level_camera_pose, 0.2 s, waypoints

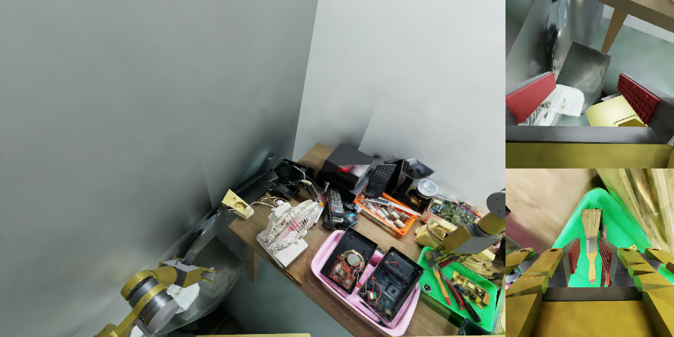R 619 812 321, -10 99 -6, 99 10 -2, 29. L -182 829 319, 16 88 45, 95 -1 -33, 83. Base. Camera 857, 0 73 68, 100 0 0
R655703330490599494599510498029 L454707330516588545595499467083 B500500500

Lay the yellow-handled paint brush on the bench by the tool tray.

R655703330490599494599510498030
